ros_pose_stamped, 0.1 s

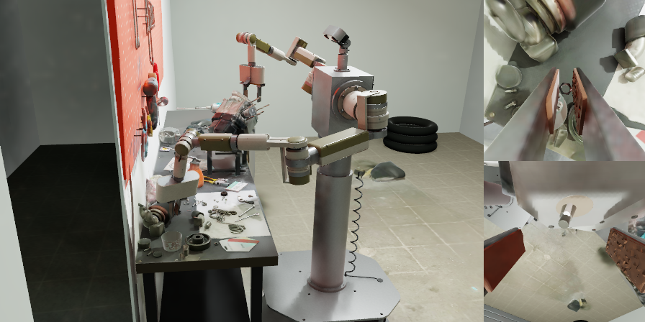R 308 -480 360, -2 -2 -100, 66 -75 0, 84. L 696 302 116, 15 -35 -93, -91 -41 1, 12. Camera 609 1837 867, -10 -93 -34, -99 11 0
right_pose: {position: {x: 0.3084, y: -0.4797, z: 0.3597}, orientation: {x: 0.935, y: 0.353, z: -0.011, w: 0.004}}
right_gripper: {position: 0.0840}
left_pose: {position: {x: 0.6960, y: 0.3025, z: 0.1160}, orientation: {x: 0.825, y: -0.531, z: 0.161, w: 0.107}}
left_gripper: {position: 0.0124}

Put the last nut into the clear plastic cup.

right_pose: {position: {x: 0.3084, y: -0.4796, z: 0.3597}, orientation: {x: 0.936, y: 0.353, z: -0.012, w: 0.004}}
left_pose: {position: {x: 0.6942, y: 0.3927, z: 0.1327}, orientation: {x: 0.855, y: -0.489, z: 0.148, w: 0.085}}
left_gripper: {position: 0.0000}
